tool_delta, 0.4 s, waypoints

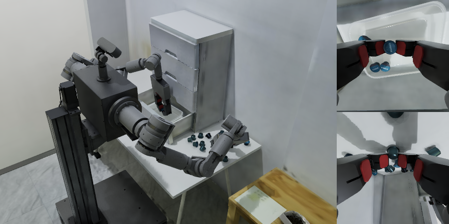R 334 1290 1526, -6 75 66, -100 0 -8, 3. L -28 1271 1845, 11 99 10, 47 4 -88, 3. Camera 1316, 0 56 83, 100 0 0

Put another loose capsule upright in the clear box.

R489502465500500500497 L501500499500500489514
